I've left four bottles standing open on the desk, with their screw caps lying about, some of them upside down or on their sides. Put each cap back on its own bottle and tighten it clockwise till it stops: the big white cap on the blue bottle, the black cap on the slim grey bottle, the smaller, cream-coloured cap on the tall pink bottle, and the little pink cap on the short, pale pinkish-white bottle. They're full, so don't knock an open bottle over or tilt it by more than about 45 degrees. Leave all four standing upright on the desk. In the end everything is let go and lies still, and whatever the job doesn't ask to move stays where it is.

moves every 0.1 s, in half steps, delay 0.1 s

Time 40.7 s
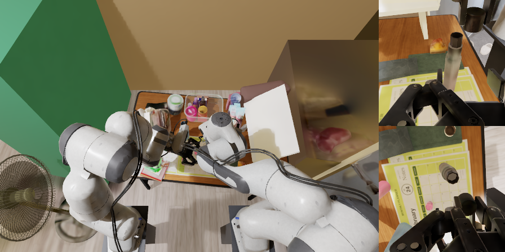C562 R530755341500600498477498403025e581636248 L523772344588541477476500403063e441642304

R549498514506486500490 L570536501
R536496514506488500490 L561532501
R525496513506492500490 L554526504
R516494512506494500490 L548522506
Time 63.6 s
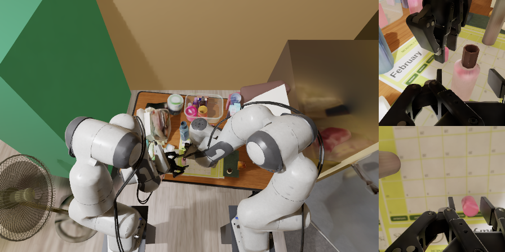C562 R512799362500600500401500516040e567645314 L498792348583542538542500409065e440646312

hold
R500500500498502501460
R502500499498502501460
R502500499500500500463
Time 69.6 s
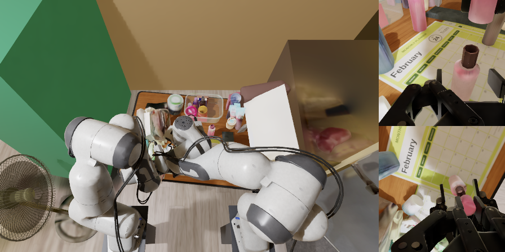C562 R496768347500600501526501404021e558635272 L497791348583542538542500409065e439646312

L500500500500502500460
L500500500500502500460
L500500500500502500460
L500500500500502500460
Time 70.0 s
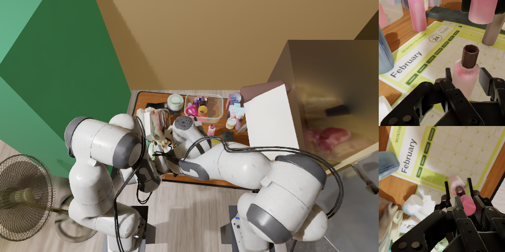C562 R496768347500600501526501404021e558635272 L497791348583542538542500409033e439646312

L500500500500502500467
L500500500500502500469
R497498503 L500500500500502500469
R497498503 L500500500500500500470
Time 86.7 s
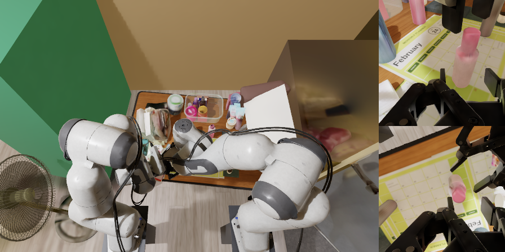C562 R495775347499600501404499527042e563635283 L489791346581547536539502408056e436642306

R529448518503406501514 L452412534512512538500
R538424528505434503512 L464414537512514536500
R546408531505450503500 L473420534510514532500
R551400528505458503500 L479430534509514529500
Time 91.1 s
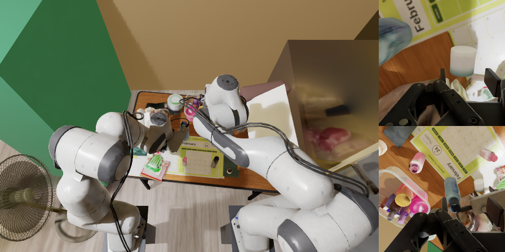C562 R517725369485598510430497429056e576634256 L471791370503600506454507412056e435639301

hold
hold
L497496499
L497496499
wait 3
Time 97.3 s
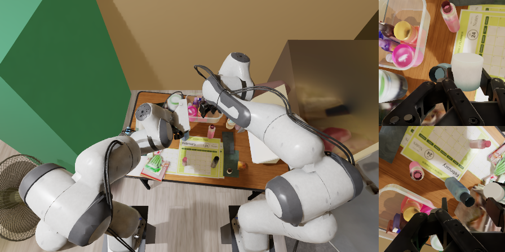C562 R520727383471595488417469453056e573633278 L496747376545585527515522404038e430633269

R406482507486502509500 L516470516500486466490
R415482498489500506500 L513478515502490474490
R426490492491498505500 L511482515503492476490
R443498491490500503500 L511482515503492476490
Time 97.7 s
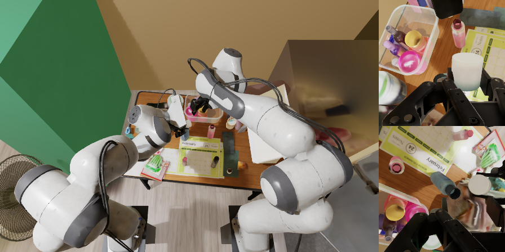C562 R509726384469594485418465455056e571634284 L497743378554578530527518405038e428633268

R451504493492500502500 L509484516503494478490
R458506495492500502500 L509488514504496480490
R461504498495500504500 L510488511503496482490
R464502499 L512490511503498484490
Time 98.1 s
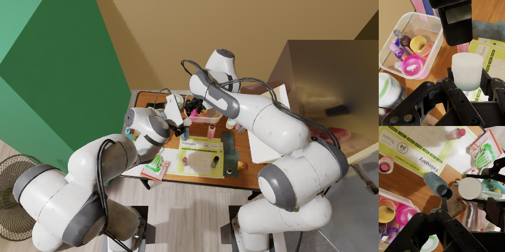C562 R504727383469594483418465455056e570634286 L497742379560573534533516407038e427633269

R471500501 L513488513504494473490
R477496501 L512486517504490461490
R482494502 L511486520506488452490
R484494503 L507488521506488448490
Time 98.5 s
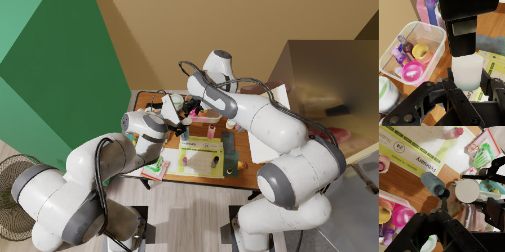C562 R503728383469593483418464455056e569635287 L498740380569562538541510409038e427633270

R484494503 L504494518506490448490
R484494501 L500498515508490447490
R486496502 L495500512507492462490
R492496501 L492502509506494479490
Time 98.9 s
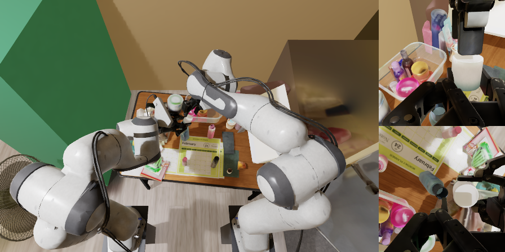C562 R501727383468593483418463455056e569635287 L500739382581542542547499411038e426633272

L494500508506498492490
L498496507507498496490
L498498507505498496490
L496498506506498498490
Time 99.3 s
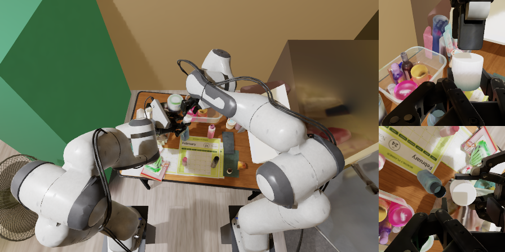C562 R500727383467593483418463456056e569635288 L500739382581539543547498412038e426633274

R501500496 L495502504
R501500496 L495502504
R501500496 L496504501
hold
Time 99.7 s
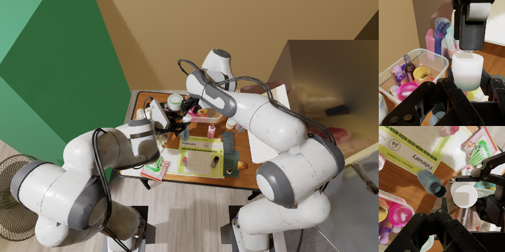C562 R500727383467593483418463456056e569635288 L499738383581537544548500412038e426633274

hold
hold
hold
hold
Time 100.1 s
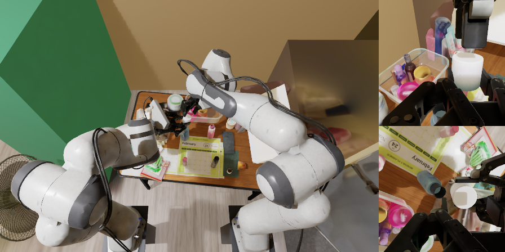C562 R500728383467593482418463456056e569635288 L499739383581538544548500412038e426633274

hold
R497510497
R494520494
R493526492
R491530492
R492530494
R491528499
R489528499
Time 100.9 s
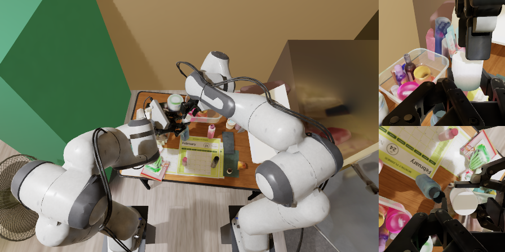C562 R500730381468592480419462456056e569635289 L499739383581538544548500412038e426633274

R490528501507502502500
R490524501507502502500
R492520501506500500500
R494516502
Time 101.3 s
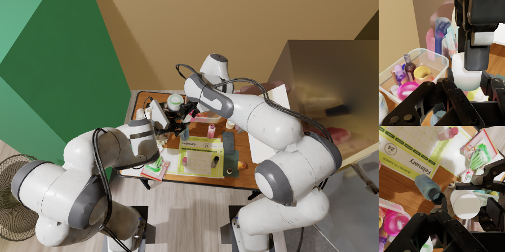C562 R499733381467592480418462457056e568635290 L499739383581538544548500412038e426633274

R495514504
R495512504506500500500
R497512505506500500500
R497512503506500500500
R497512503506500500500
R499510503
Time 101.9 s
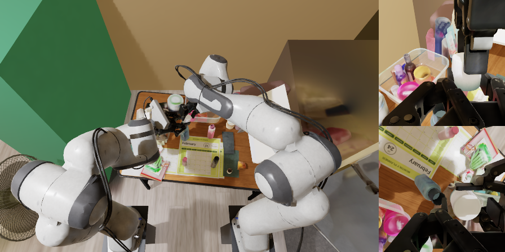C562 R498734381467593481418462456056e568635290 L499739383581538544548500412038e426633274

R500506500503500501460
R503502501503500501460
R503498501503500501460
R502496499500500500460
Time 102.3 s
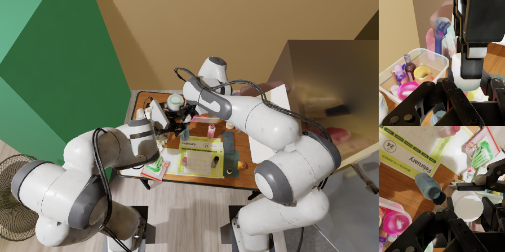C562 R498735381467593482418463456041e568635290 L499739383581538544548500412038e426633274

R501496497500498500462
R501496497500498500462
R501496497500498500462
R501496497
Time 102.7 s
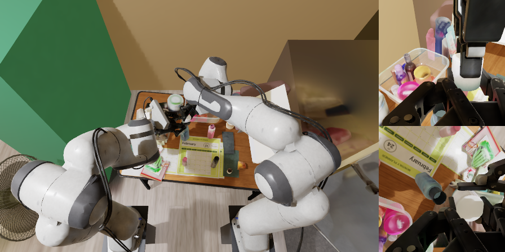C562 R498735381467593482418463456038e568635290 L499739383581538544548500412038e426633274

R501496497
R501496497
R501496497
R501496497
R501496497
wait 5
L502502499500500500524
L502502499500500500524
L502502499500500500524
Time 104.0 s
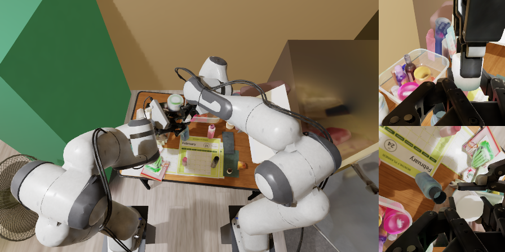C562 R498735381467593482419463455038e568635289 L499738383581537544548500412045e426633274

L500502500500500500517
R501504504 L498502501500500500508
R502506506
R502506506
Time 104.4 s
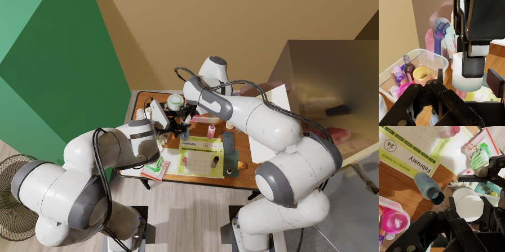C562 R498734381467593482419463454038e568635289 L499739382582537544547500412062e426633274

R502506506
R501506504
R499506504
R499506503
R497504503
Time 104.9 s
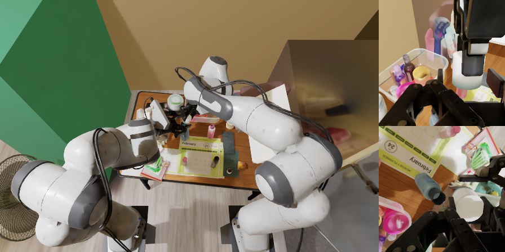C562 R498734381467593482419463455038e568635289 L499739382582538544547500412062e426633274

R497504503 L474488490
R497502505 L448476477
R497500505 L447474473
R497498505 L447490465501494497522
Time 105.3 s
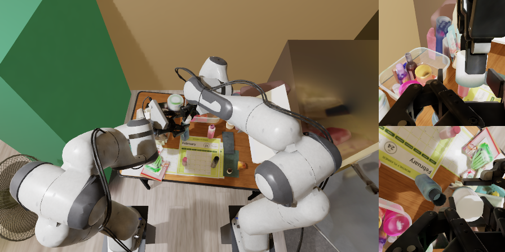C562 R499735380467593481419463456038e568635289 L496739383581538545548500412062e425633273

R497498505 L452510461503486495522
R497500505508492498490 L466544465504478492519
R498504507513482496490 L476568476508472491510
R498506507517474493490 L486580483508470493500
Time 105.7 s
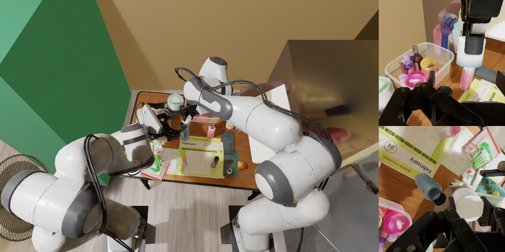C562 R498735381468593482419463455038e568635289 L490741379578536551555499417083e424633270

R499508504518466490490 L494592494509470495500
R500512506520462489490 L497598503507470496500
R500512506520462489490 L499594509508472498500
R499516509521458487490 L502596518506480500500
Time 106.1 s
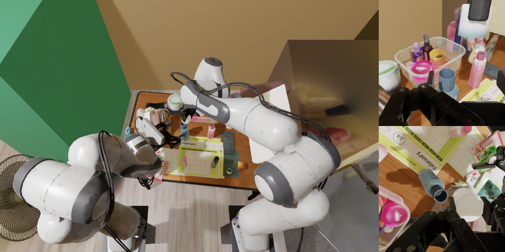C562 R498736381474596486425471440038e568635289 L489754378569529567570498429084e428634280

R499518511520452485490 L506596525504486501500
R498522513522448484490 L514590536504490501500
R494524514522446483490 L519584546503492501500
R495524516520444483490 L529572556503494503500
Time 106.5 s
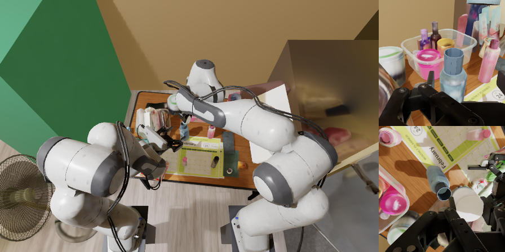C562 R498738382483598491439483423038e566636290 L489766381564527572575498434084e434637295

R493524517519444481490 L537562557
R493524519517444482490 L544550559
R493524519515446481490 L547542554
R495518516512458486490 L539532542
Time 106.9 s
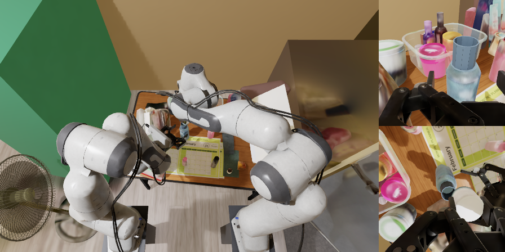C562 R497742384493600496456493410038e565636292 L492773388563527573576499435084e438642306

R492522520507470489490 L528522527
R492524521504478494490 L519514513
R492526521504482494490 L512506505
R492524521503486497490 L511502501
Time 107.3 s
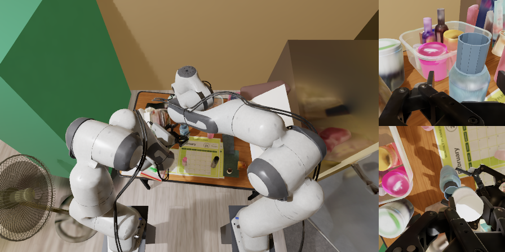C562 R496745385498600499468498405038e563637295 L495776392563527573576499435084e441645311

R491522518503488497490 L511500501
R490518516503488497490 L511500501
R490518516503488497490 L508500499e492502507
R490516516503488497490 L504502501e490502507
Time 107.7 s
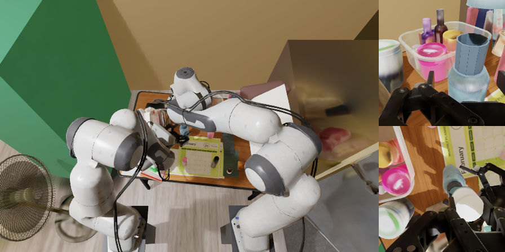C562 R495749387499600499470499405038e562639298 L497776392563527573576500435084e441645311

R492514513503490497490
R495508510503490497490 L491504505
R496504508503492497490 L493504504
R498500507501492497490 L496502501
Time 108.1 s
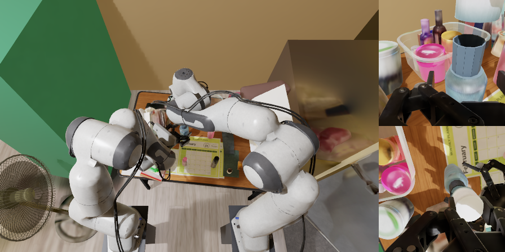C562 R495750388499600499472499404038e561639299 L497776392563527573576500435084e440645312

R498498507502492499490
R498498507502492499490
R499500504501494497490
hold
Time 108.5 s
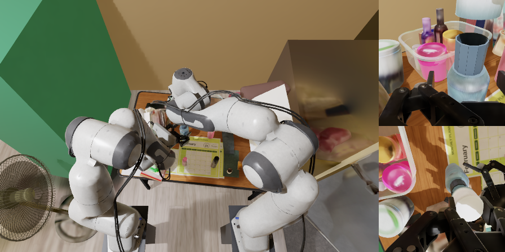C562 R494750389500600500474500403038e561639300 L496776392562527573576500435084e440646312

hold
hold
hold
hold
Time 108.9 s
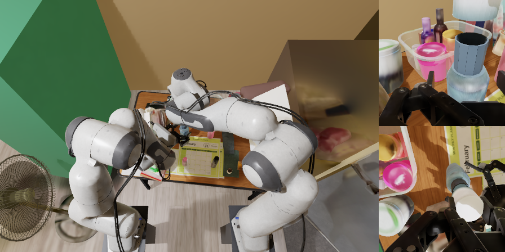C562 R494750389500600500475500403038e561640300 L496776392562527573576500435084e440646312

hold
L501498497500502500460
L501498497500502500460
L501498497500502500460
L499498498500502500460
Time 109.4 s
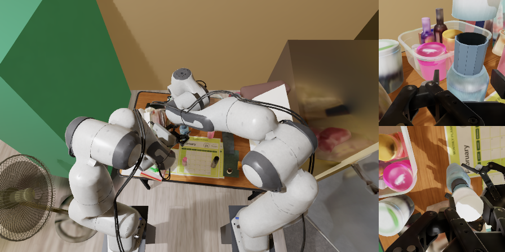C562 R494750389500600500475500403038e561640300 L497776392563527573576500435062e440646312

L500498500499502498460
L500498500499500498460
L500498500499500498460
L500498500499500498460
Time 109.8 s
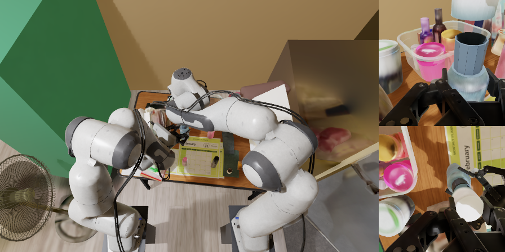C562 R494750389500600500475500403038e561640300 L497776392563527572575501434052e440646312

hold
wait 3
R502512499 L500500500
R504524499
R504532499
